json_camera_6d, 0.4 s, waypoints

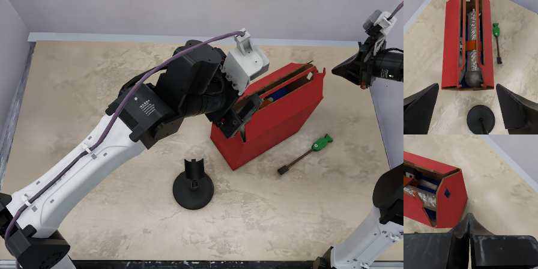R 333 -161 759, -74 -32 60, 60 -71 37, 0. L 70 -68 642, 71 -20 67, 53 78 -33, 85. Camera 862, 3 -41 -91
{"right": {"position": [0.333, -0.161, 0.759], "rotation": [-0.306, -0.631, -0.713, 0.603, -0.708, 0.367], "gripper": 0.000}, "left": {"position": [0.070, -0.068, 0.642], "rotation": [0.459, -0.588, -0.665, 0.529, 0.783, -0.327], "gripper": 0.085}}

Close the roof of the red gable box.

{"right": {"position": [0.333, -0.161, 0.759], "rotation": [-0.306, -0.632, -0.712, 0.603, -0.707, 0.369], "gripper": 0.000}, "left": {"position": [0.118, -0.085, 0.657], "rotation": [0.426, -0.588, -0.687, 0.533, 0.777, -0.335], "gripper": 0.086}}
